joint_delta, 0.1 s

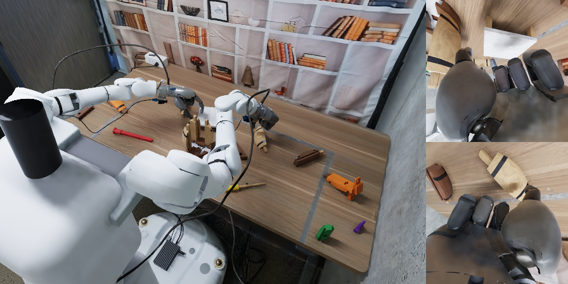R joints -16 -7 -37 -64 -69 -61 47, 693 -211 69, -4 5 -100, -56 83 7, 54, tips -67 -132 233, -65 -199 232, -28 -136 138, -7 -141 132, 7 -152 120. L joints 17 45 54 -72 15 -27 -12, 600 81 102, -11 -46 -88, 97 -25 1, 48, tips -69 138 222, -70 197 222, -32 148 126, -15 158 120, 5 162 111. Camera -231 -439 965, 60 31 -73, 46 -89 0

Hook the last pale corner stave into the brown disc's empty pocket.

R524522510545514504483503t500500500i500500500 L500500500500500500500502t500501500i500499500m500500500
